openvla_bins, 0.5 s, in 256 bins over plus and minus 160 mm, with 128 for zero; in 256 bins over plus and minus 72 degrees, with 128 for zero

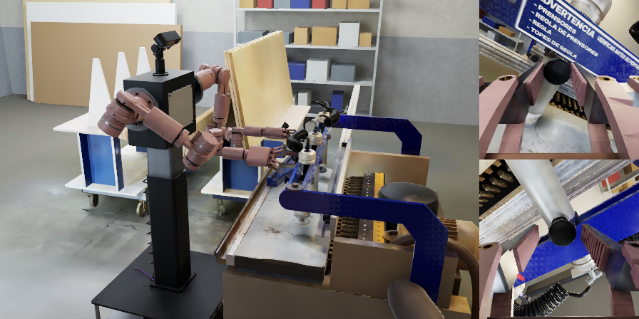R 218 2 1806, 96 10 -26, 25 -75 61, 53. L 304 -106 2106, 96 10 -27, -25 -18 -95, 32. Camera 806, 0 -94 -34

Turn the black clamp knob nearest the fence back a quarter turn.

128 127 128 128 128 128 82 128 128 128 128 128 128 68
